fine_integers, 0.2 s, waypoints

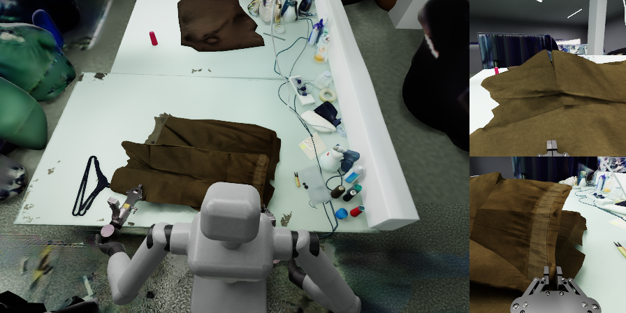R 237 -147 93, 97 15 -16, 15 -99 0, 12. L 313 485 98, 95 -30 -7, -30 -95 0, 0. Camera -149 -1 1288, 49 1 -87, 5 -100 2
23694,-14667,9331,-23171,-1736,-19614,1161,31272,48523,9754,21297,-3282,19927,0

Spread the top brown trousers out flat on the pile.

22888,-14327,8127,-23470,-2022,-19158,0,31292,48547,9754,21303,-3265,19903,0
